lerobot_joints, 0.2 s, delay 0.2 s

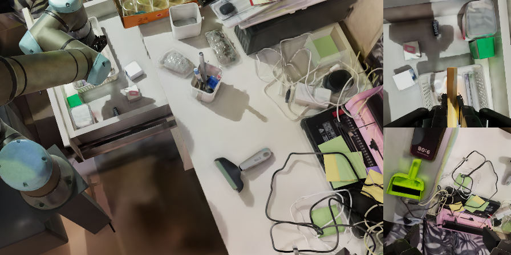R joints 44 -126 110 -95 -70 -41, 378 -368 433, 47 1 -88, 0 100 1, 88. L joints 107 -84 137 -144 -91 -45, 322 539 26, 0 0 -100, -88 47 0, 14. Camera 115 -175 1371, 21 24 -95, 76 -65 0
{"right_j1.pos": 44.3, "right_j2.pos": -126.0, "right_j3.pos": 109.9, "right_j4.pos": -94.8, "right_j5.pos": -70.0, "right_j6.pos": -41.0, "right_grip.pos": 100, "left_j1.pos": 106.7, "left_j2.pos": -84.4, "left_j3.pos": 137.4, "left_j4.pos": -143.6, "left_j5.pos": -90.5, "left_j6.pos": -44.7, "left_grip.pos": 16}

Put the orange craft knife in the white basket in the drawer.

{"right_j1.pos": 44.3, "right_j2.pos": -126.0, "right_j3.pos": 109.9, "right_j4.pos": -94.8, "right_j5.pos": -70.0, "right_j6.pos": -41.0, "right_grip.pos": 100, "left_j1.pos": 112.9, "left_j2.pos": -70.0, "left_j3.pos": 135.0, "left_j4.pos": -155.5, "left_j5.pos": -90.5, "left_j6.pos": -43.8, "left_grip.pos": 0}
